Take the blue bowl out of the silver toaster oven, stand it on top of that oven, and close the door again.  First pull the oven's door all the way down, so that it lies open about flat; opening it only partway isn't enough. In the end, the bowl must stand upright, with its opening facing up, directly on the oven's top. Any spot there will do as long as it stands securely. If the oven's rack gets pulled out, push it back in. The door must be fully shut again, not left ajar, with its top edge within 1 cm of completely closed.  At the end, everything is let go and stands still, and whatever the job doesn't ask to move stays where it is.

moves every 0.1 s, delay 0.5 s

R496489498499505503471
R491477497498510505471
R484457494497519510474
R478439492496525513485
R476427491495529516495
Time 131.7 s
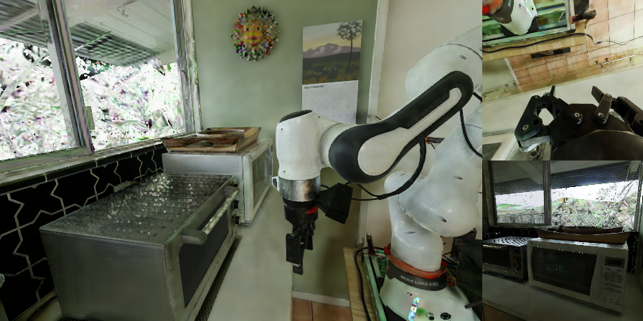C513 R533591362508600499449503414089e641483369

R478421491495531516500
R479423492494532515500
R480426492494532515500
R476436494494532514500
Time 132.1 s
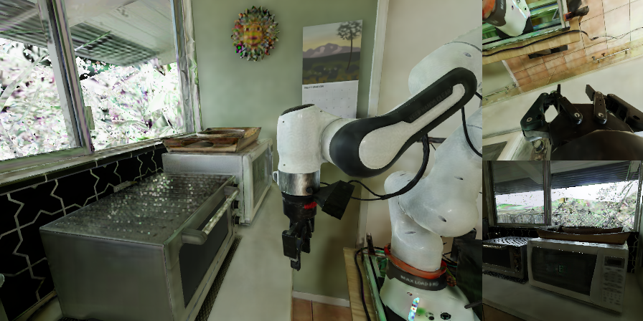C513 R530586361502600498441499420062e644485368

R472444495495533514500
R461453499495533514500
R450458501495532515500
R439468505494532515500
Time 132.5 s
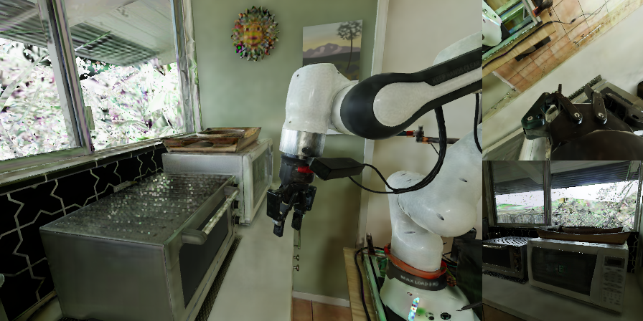C513 R521564358483598495421483441060e652489365

R431476507493532515500
R426484507492531514500
R424488508492531514500
R434491506493526511500
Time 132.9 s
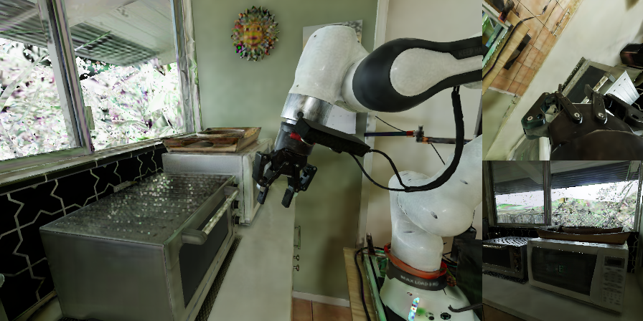C513 R512548357466594498411467469060e654492358

R445491504494521509500
R464491501495513506500
R479491500497508503500
R489492499498504501500
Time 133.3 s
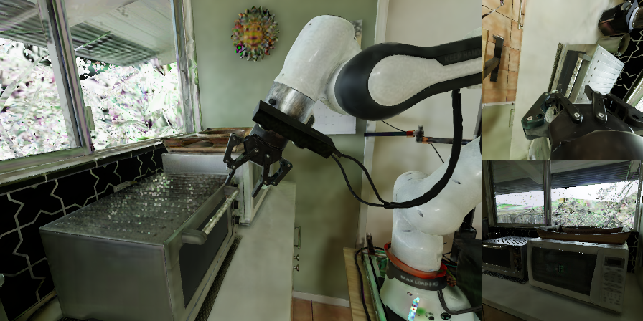C513 R493541360450586508413450499060e646491350

R494493499499503501500
R495494499
R495495500
R496496500
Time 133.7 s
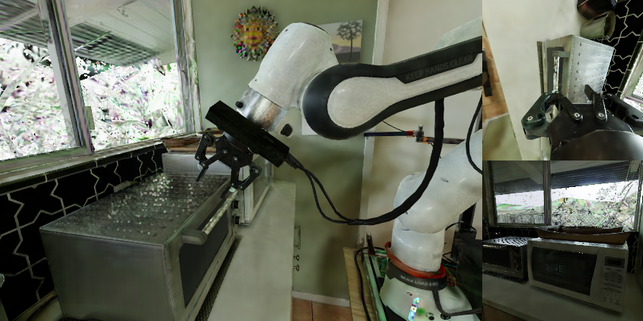C513 R479541362445582514420443518060e634489345

R497498501
hold
hold
hold
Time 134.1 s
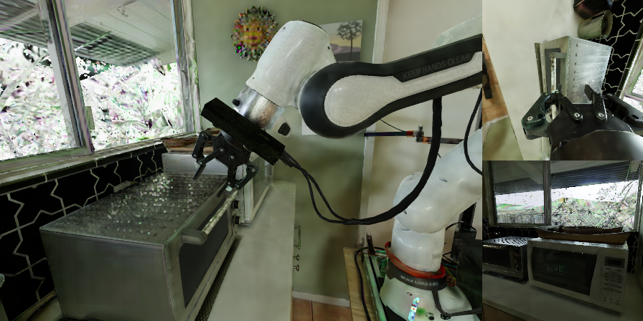C513 R478539361444582514421442520060e633489345

hold
hold
hold
hold
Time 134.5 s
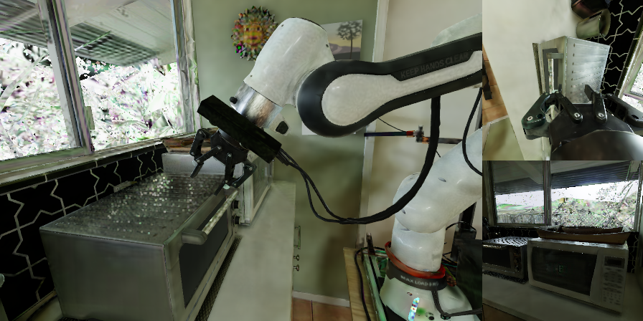C513 R477539361444581515421442521060e632489345

hold
R497507497
R493515494500499500500
R488522493
R484525494
R483523499
R484520502
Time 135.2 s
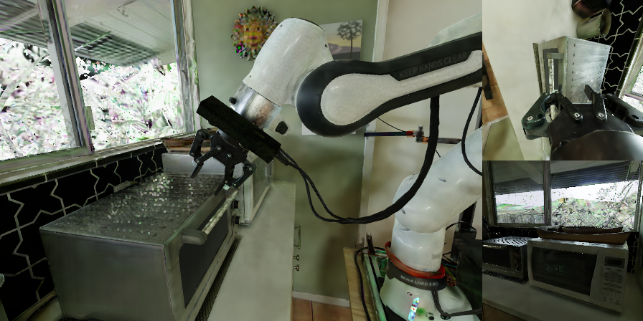C513 R477539361444582515421442521060e632489345

R485518504
R486517504
R487516504
R487516504
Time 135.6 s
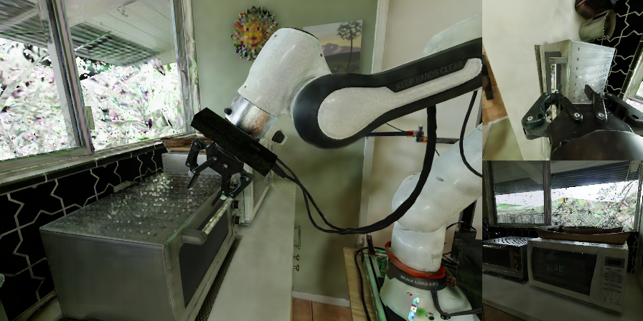C513 R475544359446583515420444520060e629489345

R490512503
R494507502
R507506499500499503500
R518507496501499504500
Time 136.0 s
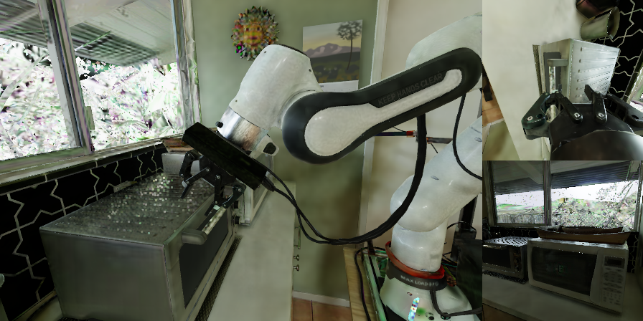C513 R471550359446583514420444520060e624487346

R534513492501499506500
R548518491502500507500
R557526491502501507500
R561530493503501508500
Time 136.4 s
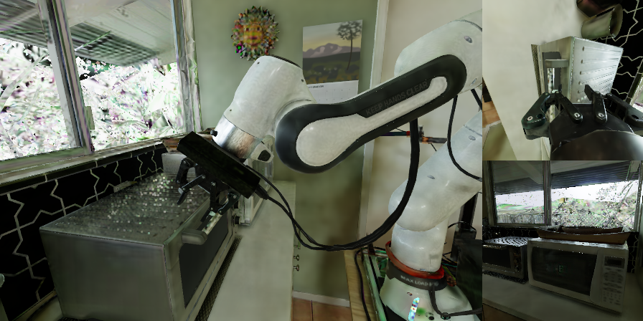C513 R468553360446583514420444521060e622486347

R558534498503502508500
R554537502503502508500
R548540504502502507500
R543543505502502506500
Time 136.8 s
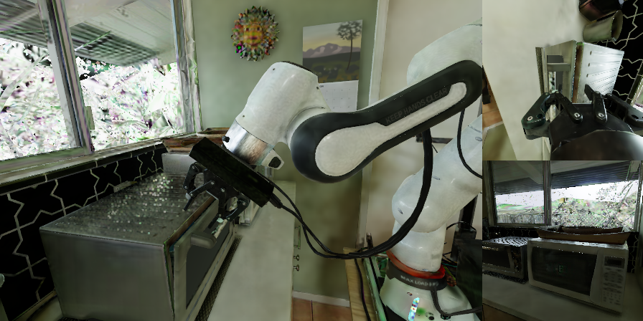C513 R474556356444582513421443519060e628488346

R541543505501502505500
R540542504501502504500
R535540505501501504500
R529538505501501505500
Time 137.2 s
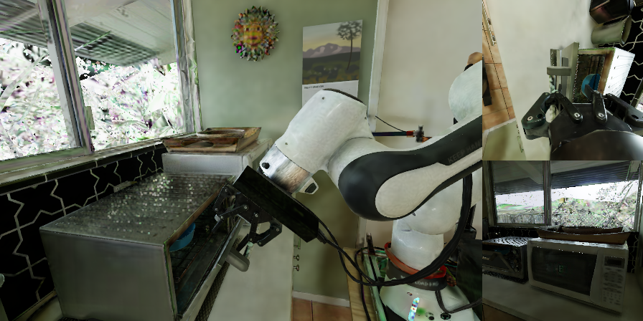C513 R489567351441580514423439518060e641492344

R520536507501501505500
R513536507500501504500
R507535507500501504500
R503534508499501503500
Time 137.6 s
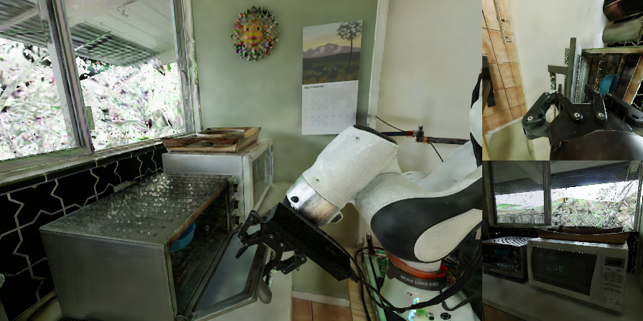C513 R501582349441579515423439519060e648495344

R501531508
R500528508
R499518508
R499508508
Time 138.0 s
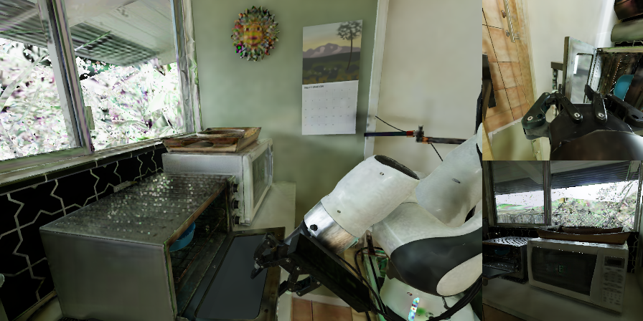C513 R507593348439578516424437518060e648495344

R500501507499500503500
R500497506500500503500
R501497506500500503500
R500496507501500504500
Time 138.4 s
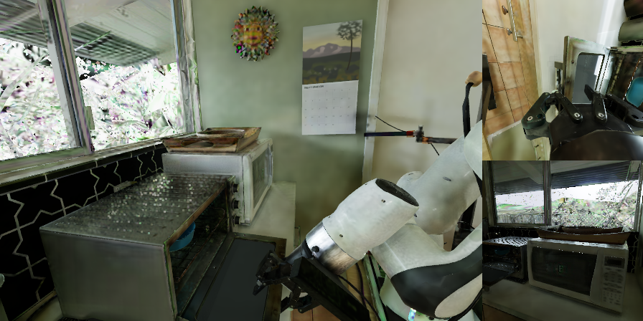C513 R508602348439578516424437518060e639493342

R501497507501500503500
R502499506
R502499504
R501499502
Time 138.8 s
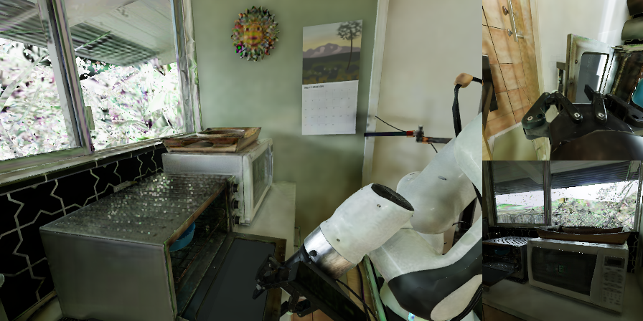C513 R507605348440579515424438519060e635491342

hold
hold
hold
R509490497
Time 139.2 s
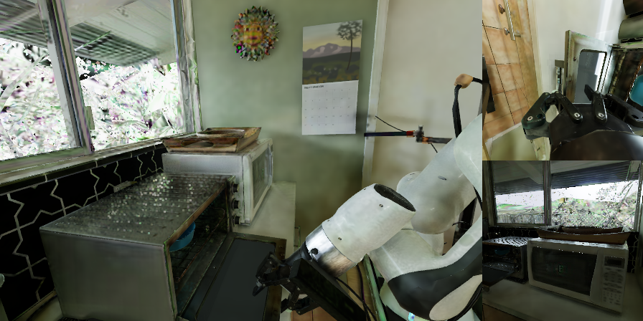C513 R507605350438577516426436520060e635491342

R517482496
R519470496500500499500
R518461498501500499500
R507451502501500498500
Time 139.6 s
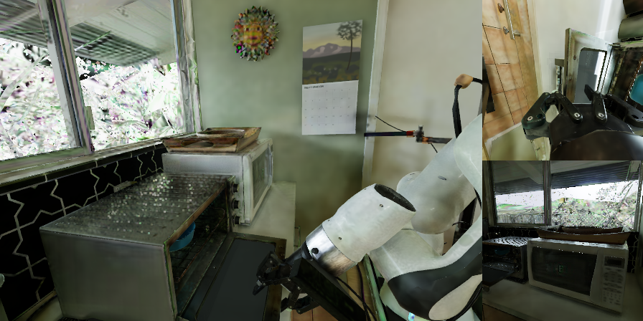C513 R508605350438577516426436520060e635491342

R497446507501501496500
R478451512502501501474e517517489
R461459513503501505474e488505479
R444470517504501509477
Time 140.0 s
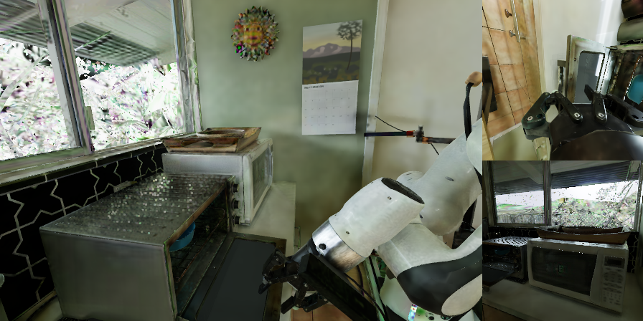C513 R511601348439578514425437519060e644493345

R431477519504502512488
R424482519504501513500
R421486516502501512500
R430489511501500509500
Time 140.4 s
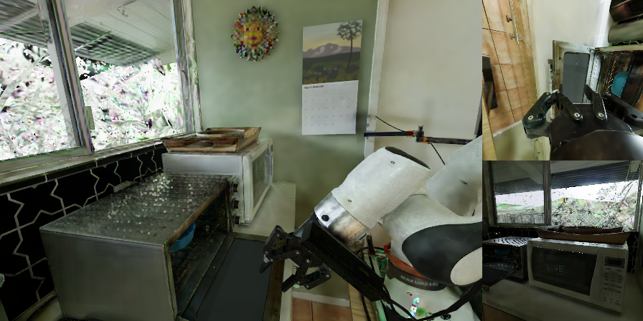C513 R510587349437577514425436519052e656499346

R440491506499499507500
R459494500498499504500
R475496496498498502500
R486498494
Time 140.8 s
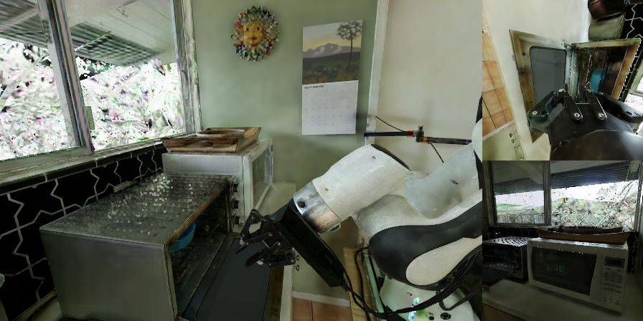C513 R493578355427565520437424515034e644497339

R491498494
R492499496
R492499497
R493499499
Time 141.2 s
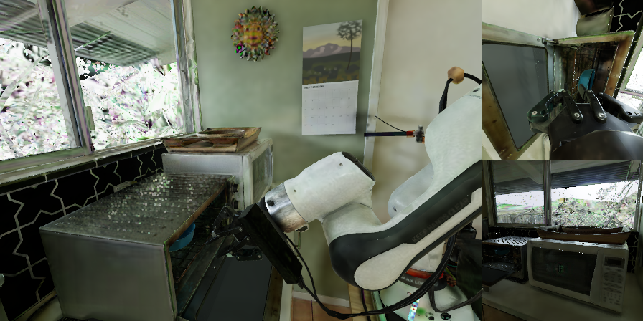C513 R479576359422559522443419514034e626493336

R494499500
R496500501
hold
hold
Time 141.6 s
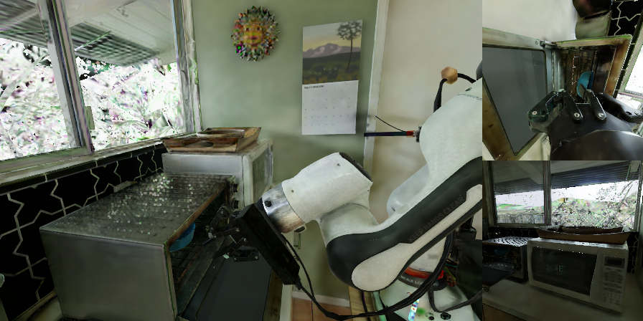C513 R477575357421558520443419514034e624492337

hold
hold
hold
hold
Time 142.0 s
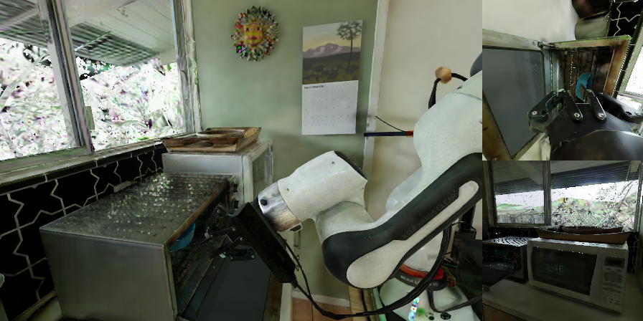C513 R476575357421559520443419514034e622492337

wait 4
R498502501
R494504502
R491507504
R488508504
R486509503
R485509502
R485508501
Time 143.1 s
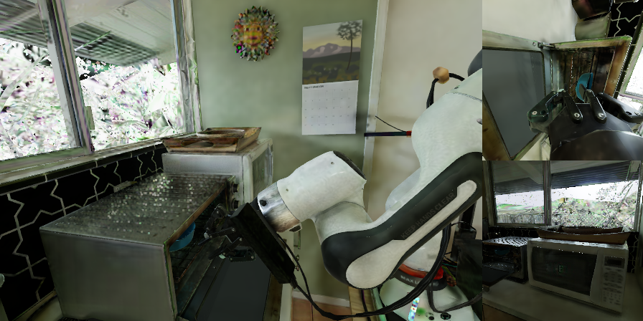C513 R475575357421559519443419514034e621491338

R484508501
R484508500
R485508500
R488505499
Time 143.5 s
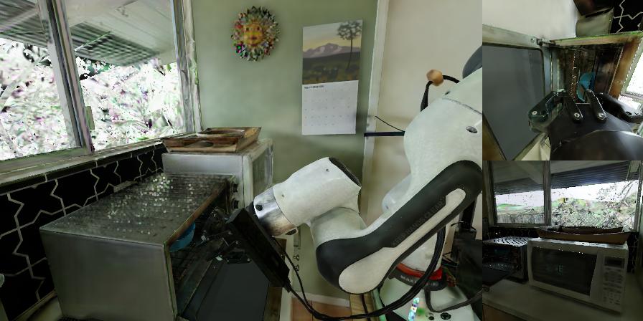C513 R473578359421558521443419513034e617492337

R492501498
R495499497
R497498496
R497499496499500500466
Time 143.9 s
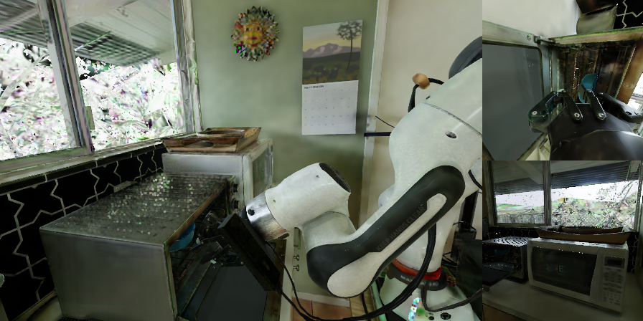C513 R469581360422558521443419513034e611492337

R497499496499500500466
R497499497499500500469
R498500499499500500480
R509501498499500498490
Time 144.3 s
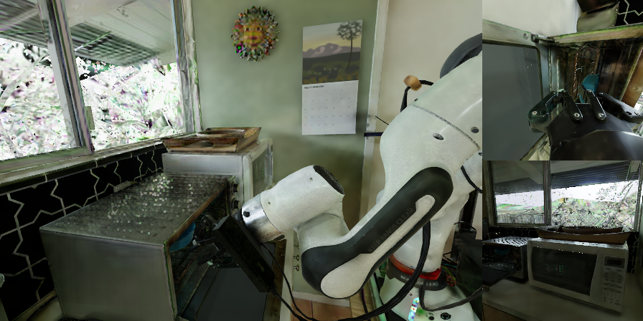C513 R468582361422558521443419514034e608492337

R520501495499500497490
R535502491498500495490
R549502488498500493490
R558502485498500492490
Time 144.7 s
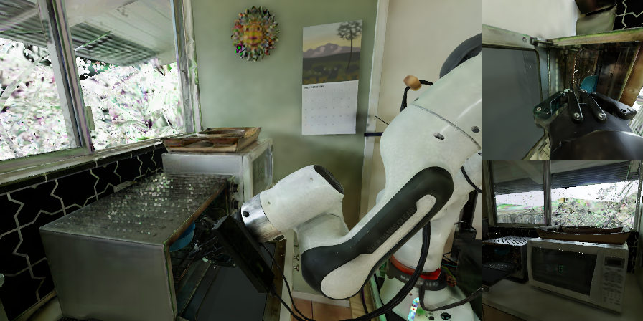C513 R467581360421558520444419514010e608492337

R563502484499500492490
R564502484500500492490
R565503484500500492490
R558503486500500493490
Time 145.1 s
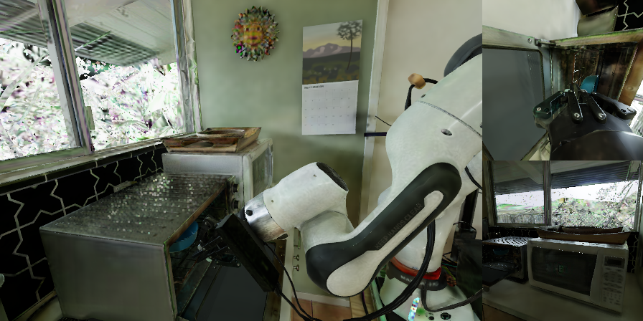C513 R471581359423560519442420515010e613491338

R551503488500500494490
R537503492499500496490
R525503495
R516503497e521511500
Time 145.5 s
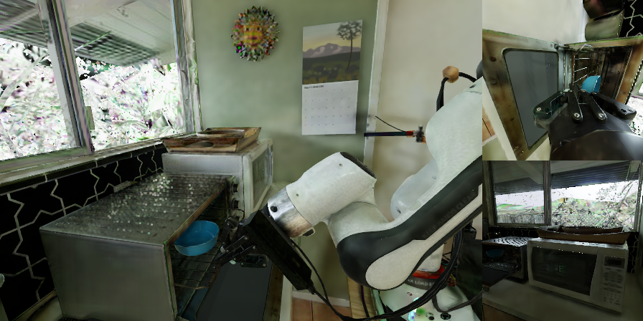C513 R485581355427566518436425517011e629492339

R512503498e515508499
R510503498
R509503499
R507503499
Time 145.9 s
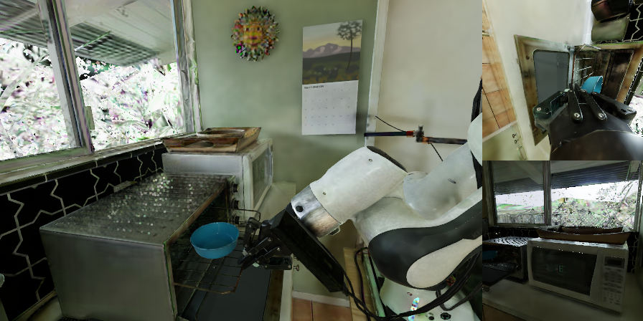C513 R496581352430569518433427516011e645496340

R505503500
R503503500
R501503501
R501503501
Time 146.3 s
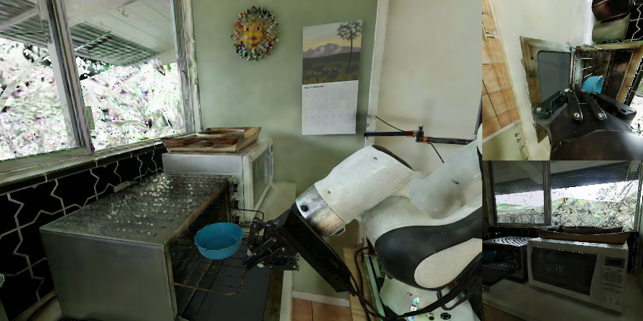C513 R498581352430570517433428517011e648498340

R500503501
R500503501
R500503501
R500503501
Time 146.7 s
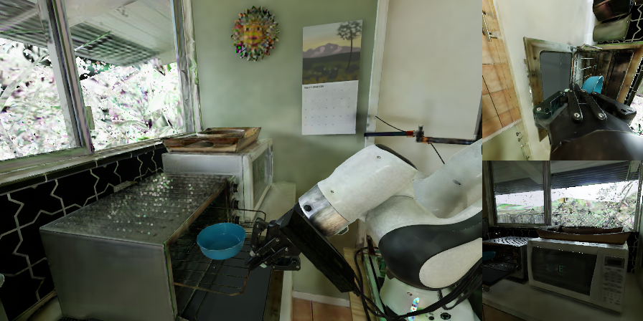C513 R499581351431570517432428518011e650499339

R500503501
R500503501
R500503501
R500503501
R500503501500500499524
R500503501500500499524
R507496499500500499523
R512486498500501501514
R510472502499501496500
R507461505499501492500
R499448512497500485500
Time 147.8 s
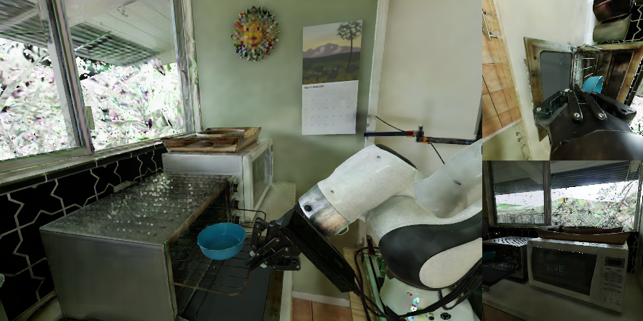C513 R500581351431570517432429517015e650499340

R489438516496500481500
R481440520495501480512e466484494
R474448525495501480512e449475496
R471465528496502481510
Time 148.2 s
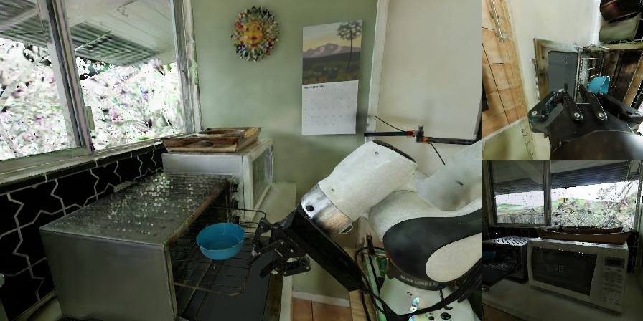C513 R504582351437576515426435519034e653500341

R469478530497501482500
R473485522498501488500
R478486514500501495500
R484485508
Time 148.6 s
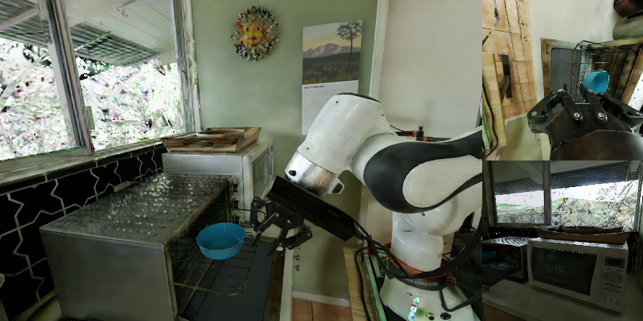C513 R506572354456589510413455521041e652499343

R489483505503501502500
R491481506504502503500
R492481507504502503500
R493484507504503503500
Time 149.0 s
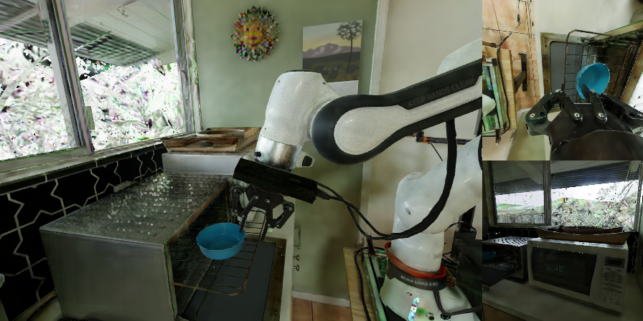C513 R501569360474596505406473523046e638491344

R496489507502503502500
R498494506501503501500
R500498504
hold
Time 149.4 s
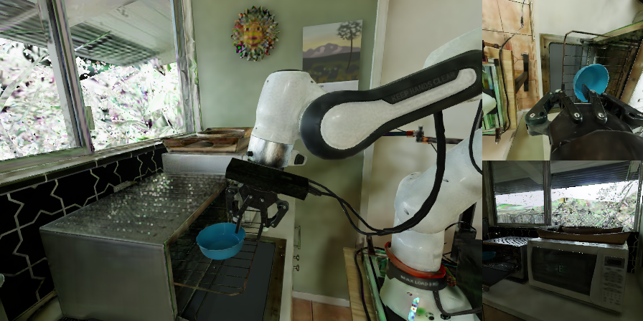C513 R499568360475597504406475522046e634489346

hold
hold
hold
hold
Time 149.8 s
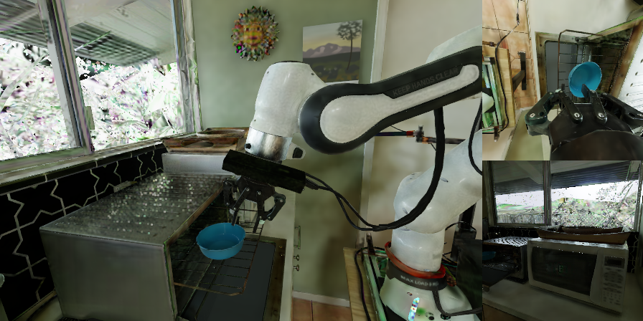C513 R498564362474596506406473523046e634490345

hold
hold
hold
hold
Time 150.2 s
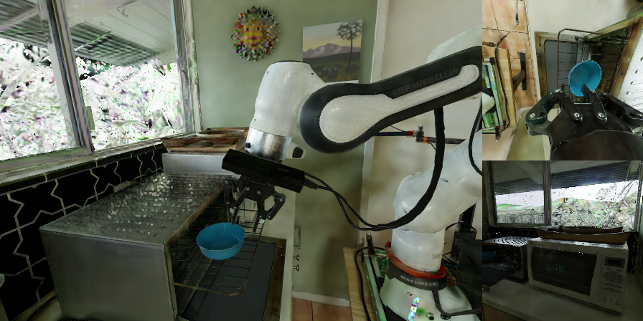C513 R498564362474596507407473524046e634490345

hold
R500510496
R500518493
R499525494
R496529495
R493529498
R491528499
R491521500
R492513499
R493507498499501503500
R494504497499500503500
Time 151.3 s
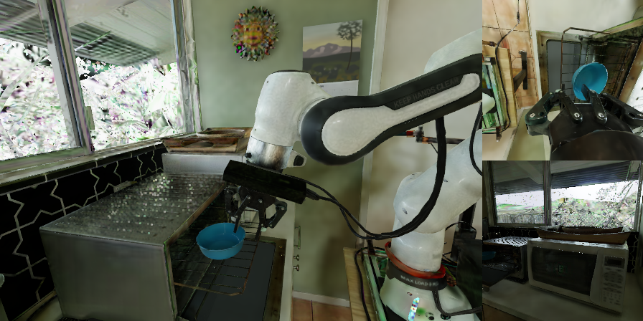C513 R499570361475597508406474523046e633490345

R495504497
R495504498
R497504499
R498503500
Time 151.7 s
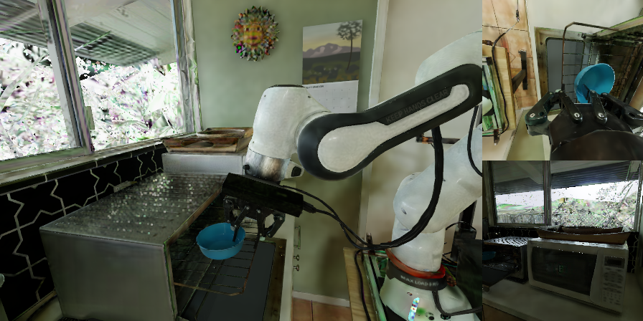C513 R498575361476597508406475523046e631489345

R499502500
hold
hold
hold
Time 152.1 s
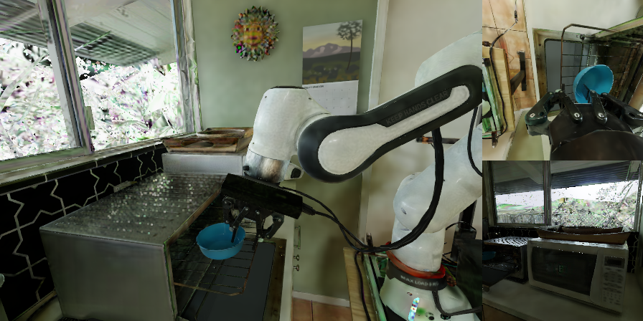C513 R497575361474596507407473523046e631489345

hold
R500499500500500500460
R500499500500500500460
R500499500500500500460
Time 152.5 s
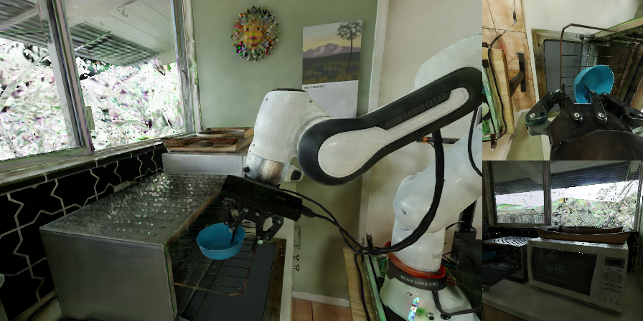C513 R496576361473596507407472524046e631489345

R500499500500500500468
R500499500500499500478
R500499500500499500488
R502492499
R504484499
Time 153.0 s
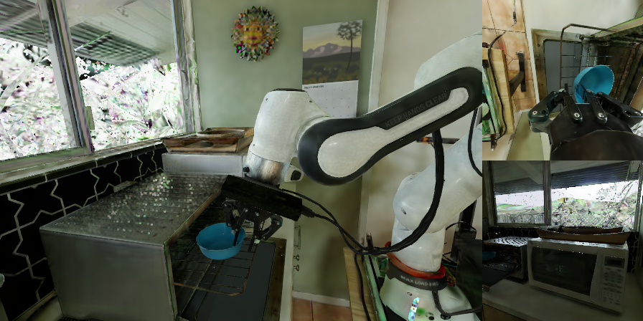C513 R496576361473596507407472524028e631489345

R514479497
R523476494
R528472491
R530469491
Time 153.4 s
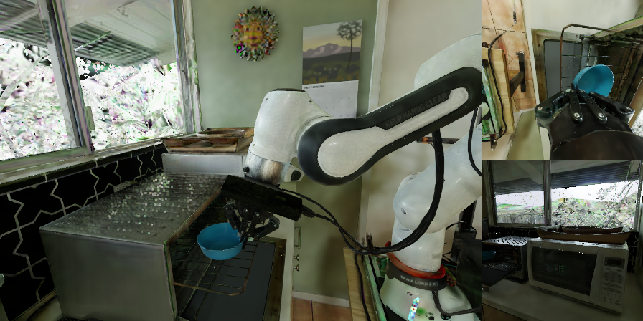C513 R496576361473596507407472524004e631489345

R524467494
R518467497
R512476499
R508484499
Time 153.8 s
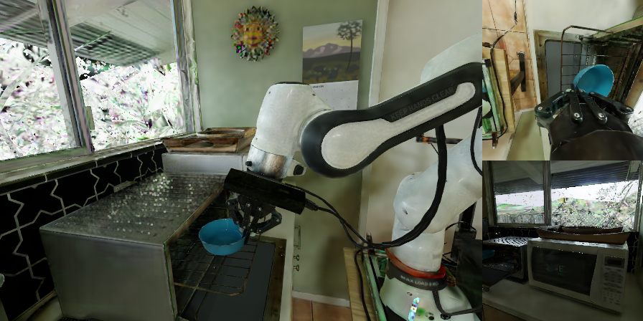C513 R498572360473596506407472524004e634490345

R507491500
R506494500
R506495500
R505495500
